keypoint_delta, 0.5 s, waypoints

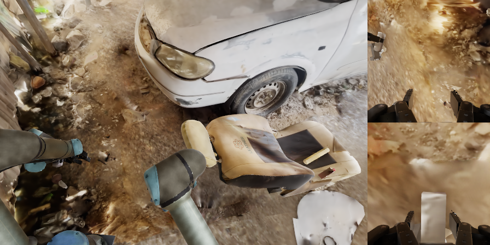R -150 1279 453, -1 99 16, -99 -4 15, 55. L -566 1019 537, 40 91 8, -91 41 -8, 58. Camera 1171, 0 78 63, 100 0 0

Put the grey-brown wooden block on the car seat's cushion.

R500507500504500499495500500 L500500500504498501496502500
